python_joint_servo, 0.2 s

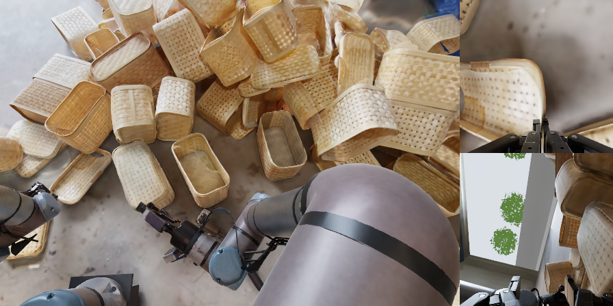R joints 142 -59 136 -79 89 78, 245 212 261, 59 81 4, 20 -10 -97, 55. L joints 125 -45 136 -194 -112 -32, 344 613 55, 38 -18 -91, -82 38 -42, 4. Camera 84 1 956, 42 -4 -91, -5 -100 2
right.servo_j([2.475, -1.026, 2.368, -1.383, 1.551, 1.358])
right.gripper.move(0.055)
left.servo_j([2.181, -0.782, 2.374, -3.378, -1.947, -0.555])
left.gripper.move(0.004)

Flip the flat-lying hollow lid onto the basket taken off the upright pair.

right.servo_j([2.431, -1.115, 2.402, -1.320, 1.513, 1.080])
left.servo_j([2.283, -0.869, 2.412, -3.291, -1.966, -0.448])
left.gripper.move(0.000)
